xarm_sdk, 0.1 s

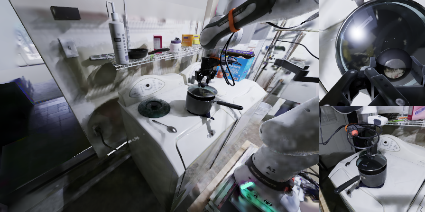R 450 -150 192, -2 -1 -100, 35 94 -2, 54. Camera 79 477 499, 65 -49 -58, -59 -81 1
arm.set_servo_cartesian([449.6, -149.5, 191.7, -179.0, -1.0, 159.6])
arm.set_gripper_position(527)

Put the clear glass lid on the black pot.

arm.set_servo_cartesian([447.2, -146.9, 205.0, -180.2, 0.0, 160.8])
arm.set_gripper_position(136)
